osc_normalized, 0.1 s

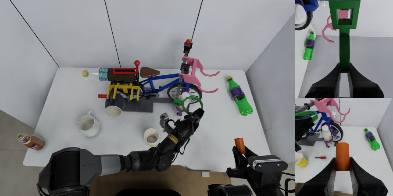R 125 -294 293, 88 9 -47, 10 -99 0, 24. L 250 -176 302, 73 -68 0, 2 2 100, 12. Camera 1 -6 850, 49 2 -87, 3 -100 -1

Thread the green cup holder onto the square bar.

[0.000, 0.000, 0.000, 0.000, 0.000, 0.000, 0.81, -0.001, -0.001, -0.002, 0.000, 0.000, 0.000, 1.00]
